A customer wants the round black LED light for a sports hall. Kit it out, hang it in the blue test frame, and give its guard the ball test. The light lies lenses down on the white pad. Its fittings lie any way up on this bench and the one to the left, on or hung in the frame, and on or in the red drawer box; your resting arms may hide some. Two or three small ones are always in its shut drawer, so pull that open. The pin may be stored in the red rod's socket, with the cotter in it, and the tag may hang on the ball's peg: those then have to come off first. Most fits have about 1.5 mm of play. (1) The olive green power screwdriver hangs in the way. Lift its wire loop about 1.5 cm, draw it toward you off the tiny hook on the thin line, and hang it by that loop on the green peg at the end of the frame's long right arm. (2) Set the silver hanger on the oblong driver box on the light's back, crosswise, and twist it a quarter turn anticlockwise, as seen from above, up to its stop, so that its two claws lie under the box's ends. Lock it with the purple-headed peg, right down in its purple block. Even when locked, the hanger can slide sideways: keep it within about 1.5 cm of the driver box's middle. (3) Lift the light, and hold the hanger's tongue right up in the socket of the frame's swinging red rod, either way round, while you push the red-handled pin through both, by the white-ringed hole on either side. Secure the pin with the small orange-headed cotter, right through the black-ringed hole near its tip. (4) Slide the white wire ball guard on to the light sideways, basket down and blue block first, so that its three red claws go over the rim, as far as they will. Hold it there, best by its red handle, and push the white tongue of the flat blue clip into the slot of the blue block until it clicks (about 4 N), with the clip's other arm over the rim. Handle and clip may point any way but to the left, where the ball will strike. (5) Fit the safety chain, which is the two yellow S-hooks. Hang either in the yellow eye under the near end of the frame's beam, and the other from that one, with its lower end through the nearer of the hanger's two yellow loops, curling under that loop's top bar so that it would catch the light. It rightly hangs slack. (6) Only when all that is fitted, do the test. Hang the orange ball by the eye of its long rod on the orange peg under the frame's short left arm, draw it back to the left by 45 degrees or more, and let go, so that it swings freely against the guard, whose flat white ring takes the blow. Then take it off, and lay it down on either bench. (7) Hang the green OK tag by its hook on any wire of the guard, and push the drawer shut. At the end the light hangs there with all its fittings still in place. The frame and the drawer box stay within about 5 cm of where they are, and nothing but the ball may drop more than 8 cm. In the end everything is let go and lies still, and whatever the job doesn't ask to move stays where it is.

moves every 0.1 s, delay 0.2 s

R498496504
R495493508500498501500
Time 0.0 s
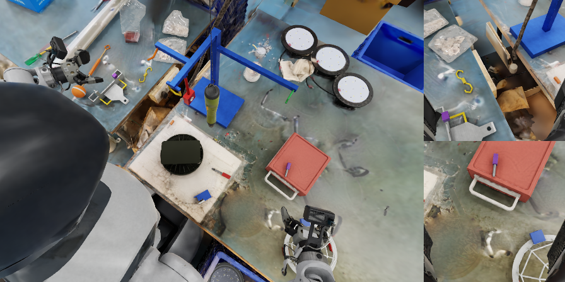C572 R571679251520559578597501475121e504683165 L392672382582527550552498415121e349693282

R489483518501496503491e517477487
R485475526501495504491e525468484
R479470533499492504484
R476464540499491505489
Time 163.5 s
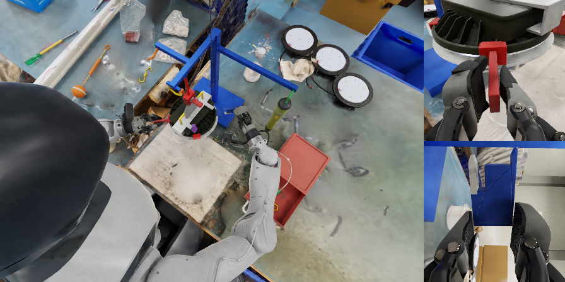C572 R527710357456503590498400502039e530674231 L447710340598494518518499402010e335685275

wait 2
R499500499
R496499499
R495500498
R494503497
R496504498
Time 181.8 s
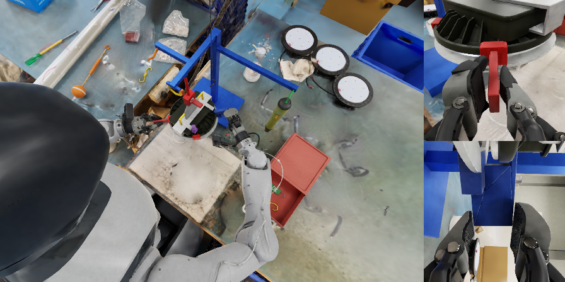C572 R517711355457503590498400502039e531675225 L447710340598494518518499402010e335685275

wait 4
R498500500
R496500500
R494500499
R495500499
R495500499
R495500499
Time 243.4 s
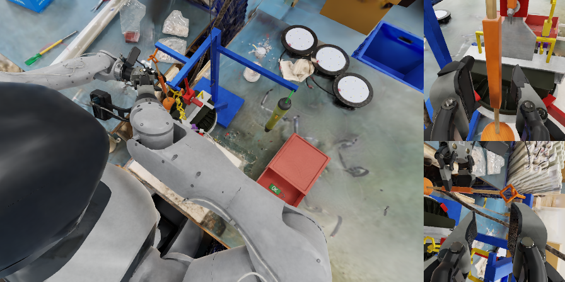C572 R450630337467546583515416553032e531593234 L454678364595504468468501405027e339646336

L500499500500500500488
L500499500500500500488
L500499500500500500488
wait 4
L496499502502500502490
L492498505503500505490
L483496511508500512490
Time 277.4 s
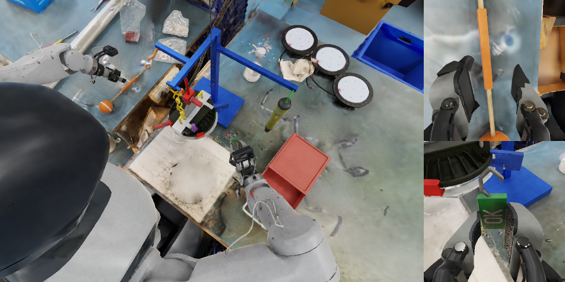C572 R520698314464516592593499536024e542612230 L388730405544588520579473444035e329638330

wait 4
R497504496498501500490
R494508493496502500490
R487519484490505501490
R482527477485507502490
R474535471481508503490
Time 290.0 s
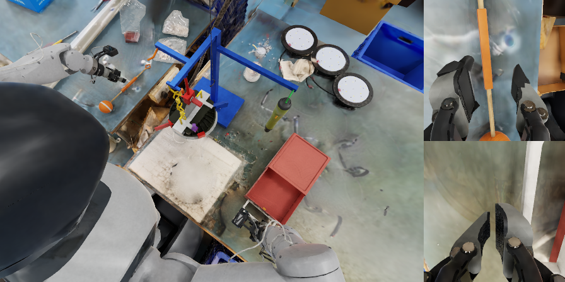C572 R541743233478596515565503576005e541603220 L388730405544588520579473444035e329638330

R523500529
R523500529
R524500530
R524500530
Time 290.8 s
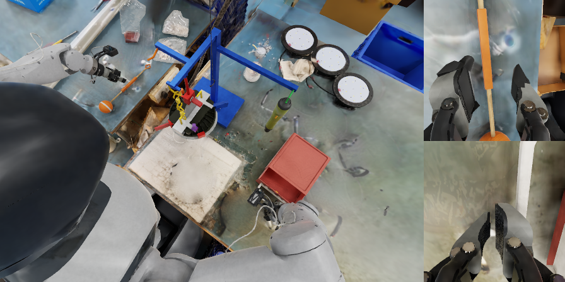C572 R558744252477596515565504576004e542610229 L388730405544588520579473444035e329638330

R520500526
R516500521
R511500515
R509500513
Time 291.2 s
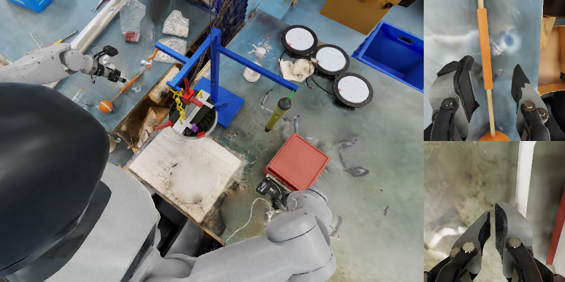C572 R566744262478596515565504576004e542615234 L388730405544588520579473444035e329638330

R507500511
R506500510
R503500506
R501500504
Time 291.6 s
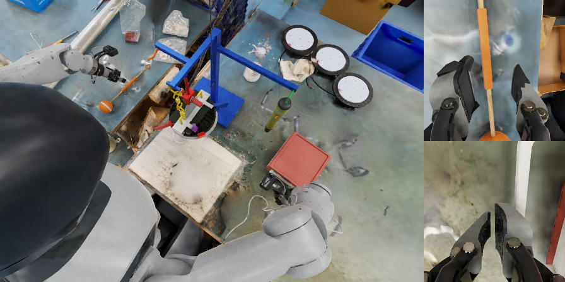C572 R570744266478596514565504576004e541618236 L388730405544588520579473444035e329638330

R497496499
R495492495
R497479487501499500515
R499467482501500500515
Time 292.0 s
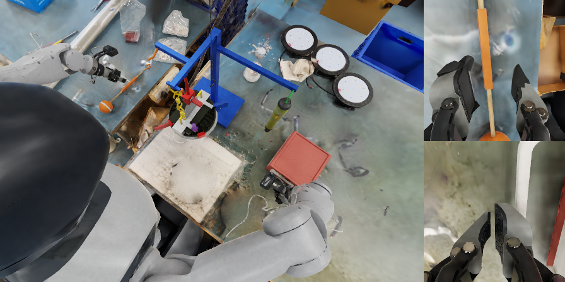C572 R569743267478596515565503576004e541617235 L388730405544588520579473444035e329638330

R501465485501501500521
R501468488500500500514
R500478491500500500511
R500486495500501499505
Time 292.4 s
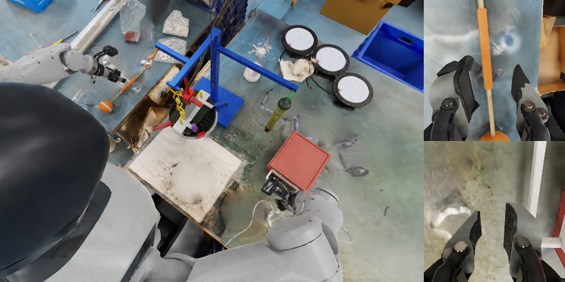C572 R568732261477596515564503577026e540607230 L388730405544588520579473444035e329638330

R500493497
R501497499
hold
hold
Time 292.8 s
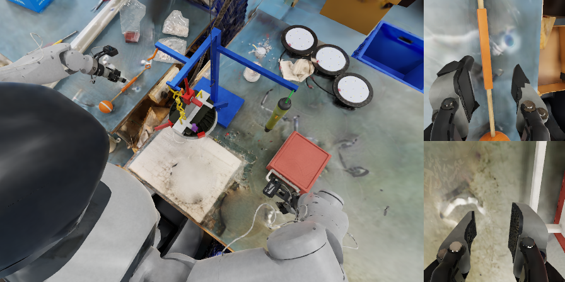C572 R568727259478596515564503576034e539602228 L388730405544588520579473444035e329638330

hold
hold
hold
hold
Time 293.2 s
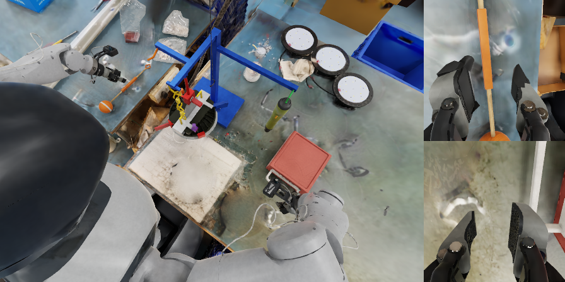C572 R568727259478596515564503576034e539602228 L388730405544588520579473444035e329638330

hold
hold
hold
hold
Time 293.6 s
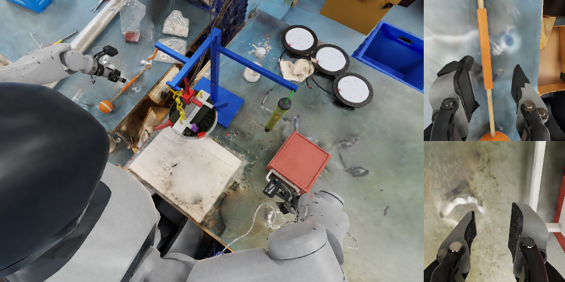C572 R569727259478596515565503576034e539602228 L388730405544588520579473444035e329638330

hold
hold
hold
hold
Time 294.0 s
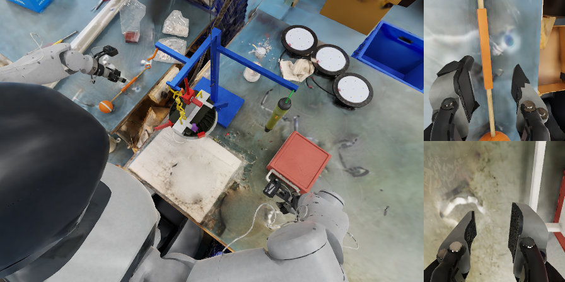C572 R569727259478596515565503576034e539602228 L388730405544588520579473444035e329638330

done
